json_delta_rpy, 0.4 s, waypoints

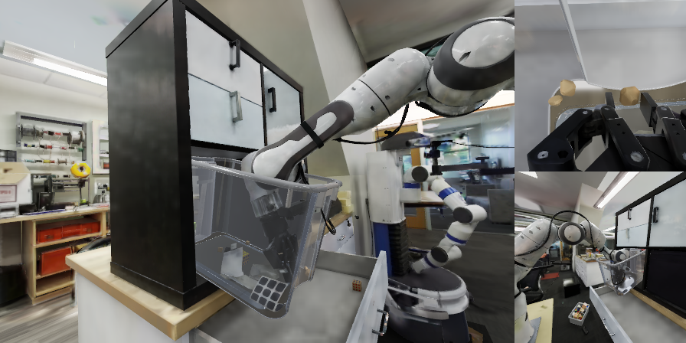R 636 4 31, -31 -2 -95, 5 100 -4, 36. Camera 376 518 284, 57 -82 4, -82 -57 -6

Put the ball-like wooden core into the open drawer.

{"arm": {"position": {"x": -1.7, "y": 5.1, "z": -2.3}, "rotation": {"roll": 1.6, "pitch": 0.2, "yaw": 0.4}, "grip": 0.00}}
